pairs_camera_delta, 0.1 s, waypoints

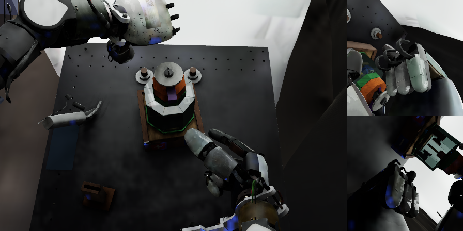R 55 40 634, -31 -93 19, -50 -2 -87, 68, tips 37 118 69, 41 24 77, 23 74 2, 36 73 -13, 47 71 -29. L -61 -137 689, 11 44 89, 85 -51 15, 36, tips 34 -102 78, 32 -38 80, 25 -73 17, 41 -70 5, 56 -67 -8. Camera 701, 0 -46 -89

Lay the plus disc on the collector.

R: position x=+0 y=+1 z=+0 rotation rx=+0.1 ry=+0.2 rz=-0.3 grip=+4 thumb thumb_x=+0 thumb_y=+0 thumb_z=+0 index index_x=+0 index_y=+1 index_z=+0 | L: position x=-9 y=+8 z=+51 rotation rx=-1.8 ry=-1.8 rz=-2.8 grip=-2 thumb thumb_x=+0 thumb_y=+0 thumb_z=+0 index index_x=+0 index_y=+0 index_z=+0
